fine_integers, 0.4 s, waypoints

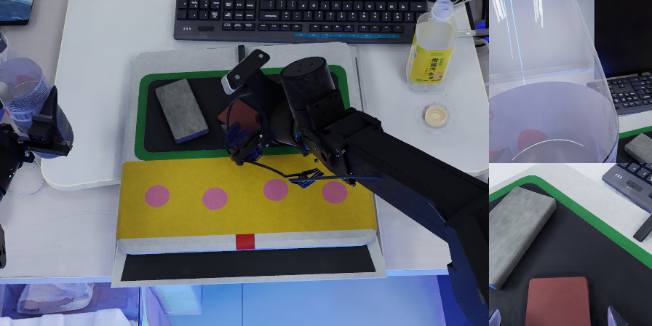R 560 -72 132, 68 48 -56, 57 -82 -1, 69. L 575 201 261, 90 -44 -2, -44 -90 1, 58. Camera 0 1 939, 51 -6 -86, -21 -98 -6
56036,-7187,13193,-24274,-7526,-12903,6943,57521,20149,26096,19954,-4461,19426,5816

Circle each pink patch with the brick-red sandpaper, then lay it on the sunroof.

56307,-7237,12058,-24389,-7374,-12928,7010,57531,20162,26079,19947,-4473,19427,1764
